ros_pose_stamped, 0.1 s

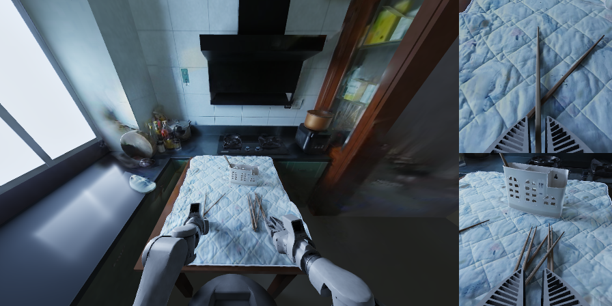R 378 -160 124, 81 19 -56, 22 -97 0, 20. L 432 167 30, 63 5 -77, 7 -100 -1, 18. Base. Camera 53 23 699, 84 0 -55, 0 -100 0
right_pose: {position: {x: 0.3783, y: -0.1601, z: 0.1236}, orientation: {x: -0.876, y: -0.100, z: -0.468, w: 0.052}}
right_gripper: {position: 0.0199}
left_pose: {position: {x: 0.4317, y: 0.1668, z: 0.0300}, orientation: {x: -0.941, y: -0.033, z: -0.338, w: 0.015}}
left_gripper: {position: 0.0178}
base: {forward: 0.0000, left: 0.0000, turn_left: 0.000}

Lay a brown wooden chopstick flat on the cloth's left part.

right_pose: {position: {x: 0.3783, y: -0.1602, z: 0.1235}, orientation: {x: -0.876, y: -0.100, z: -0.468, w: 0.052}}
right_gripper: {position: 0.0195}
left_pose: {position: {x: 0.4342, y: 0.1664, z: 0.0233}, orientation: {x: -0.941, y: -0.032, z: -0.337, w: 0.015}}
left_gripper: {position: 0.0195}
